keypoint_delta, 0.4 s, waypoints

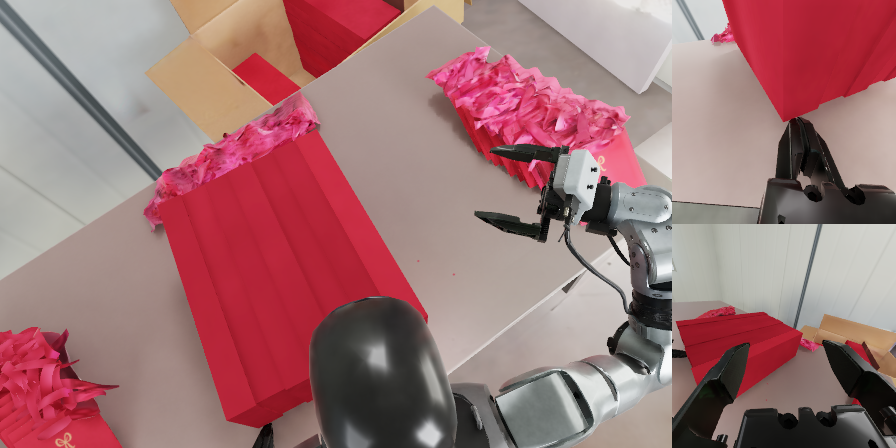R 109 528 311, -94 0 34, 33 -17 93, 80. L -251 808 41, 6 32 95, 100 2 -7, 0. Camera 829, -15 88 45, 99 17 0

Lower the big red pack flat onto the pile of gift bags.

R500500501499501493500500503 L508504487504506497504507497
